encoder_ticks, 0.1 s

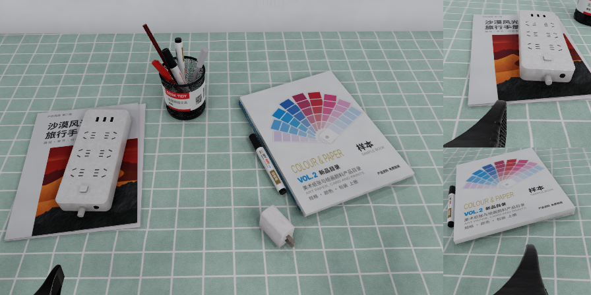R joints 7 5 -2 9 20 -1, 166 -285 144, 92 14 -38, 10 -99 -12, 60. L joints -5 -2 0 -8 24 4, 168 276 121, 92 -8 -38, -6 -100 6, 100. Camera 11 33 553, 62 -2 -78, -3 -100 0
2125,2100,2026,2153,2278,2035,60,1997,2031,2043,1961,2319,2092,100

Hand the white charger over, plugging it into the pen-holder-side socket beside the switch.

2186,2253,1951,2148,2301,2011,59,1997,2031,2043,1961,2319,2092,100
